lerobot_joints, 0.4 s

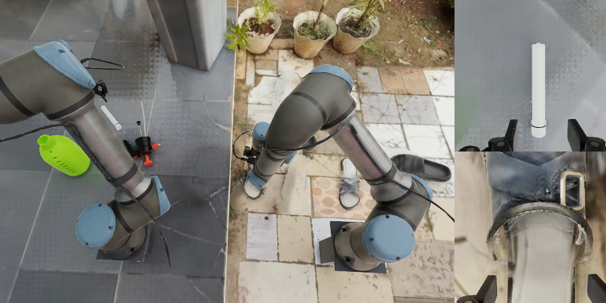R joints -38 -148 -116 -7 88 -116, 417 -87 25, 0 0 -100, 21 98 0, 87. L joints -55 -121 -102 -49 90 -8, 564 638 279, -1 -1 -100, 69 -73 0, 51. Camera -114 0 1269, 42 5 -91, 5 -100 -3
{"right_j1.pos": -37.6, "right_j2.pos": -148.2, "right_j3.pos": -115.5, "right_j4.pos": -6.8, "right_j5.pos": 88.4, "right_j6.pos": -115.8, "right_grip.pos": 99, "left_j1.pos": -54.8, "left_j2.pos": -121.3, "left_j3.pos": -101.9, "left_j4.pos": -48.8, "left_j5.pos": 90.4, "left_j6.pos": -8.2, "left_grip.pos": 58}

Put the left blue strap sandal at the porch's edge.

{"right_j1.pos": -37.6, "right_j2.pos": -150.0, "right_j3.pos": -114.8, "right_j4.pos": -5.6, "right_j5.pos": 88.4, "right_j6.pos": -115.8, "right_grip.pos": 99, "left_j1.pos": -54.8, "left_j2.pos": -121.3, "left_j3.pos": -101.9, "left_j4.pos": -48.8, "left_j5.pos": 90.4, "left_j6.pos": -8.2, "left_grip.pos": 58}
